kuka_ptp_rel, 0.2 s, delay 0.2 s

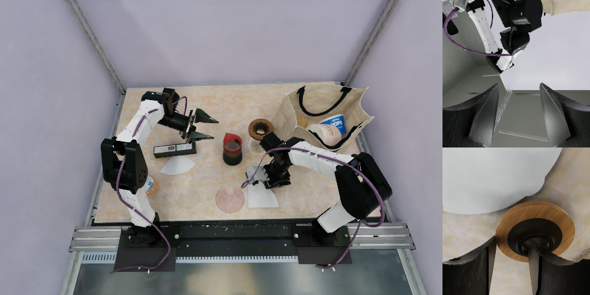R joints 34 88 51 -50 -11 -71, 204 -169 35, -8 18 -98, 96 27 -3, 41. L joints -11 106 92 -79 71 -72, 292 73 277, -20 -93 -31, 93 -28 25, 53. Camera -172 16 942, 51 4 -86, 0 -100 -4

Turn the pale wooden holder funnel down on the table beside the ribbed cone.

R: PTP_REL {A1 -0.21, A2 -3.17, A3 0.68, A4 0.78, A5 -4.99, A6 1.57}
R: GRIP(0.0)
L: PTP_REL {A1 -0.36, A2 -0.35, A3 -0.63, A4 1.28, A5 -0.07, A6 -1.05}
L: GRIP(52.8)
